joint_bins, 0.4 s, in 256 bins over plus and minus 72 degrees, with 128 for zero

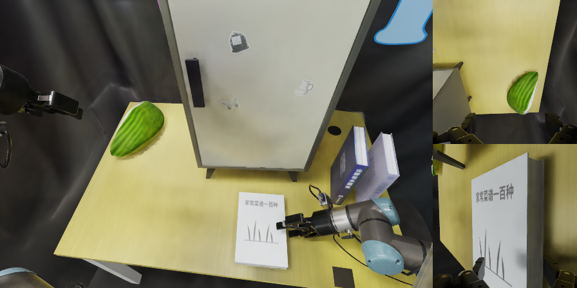R joints 80 -54 143 -162 -40 161, 357 -95 47, -6 79 -61, 1 -62 -79, 75. L joints 72 -126 112 -104 -81 -15, 380 444 538, 49 2 -87, -1 100 1, 88. Camera 57 34 884, 61 14 -78, 14 -99 -7

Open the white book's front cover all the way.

131 119 129 129 121 134 218 128 128 128 128 128 128 255
